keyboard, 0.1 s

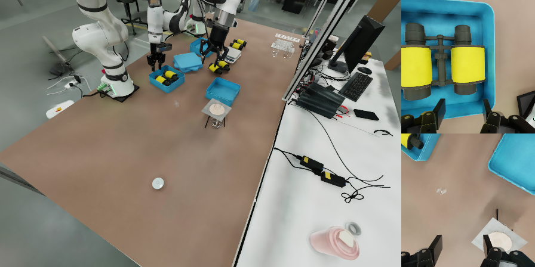R 74 475 789, -23 95 -23, 97 23 2, 62. L -257 687 1039, -10 97 -23, -61 -24 -76, 55. Camera 776, 5 80 59, 100 -7 0

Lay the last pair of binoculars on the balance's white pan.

R> d2 f1
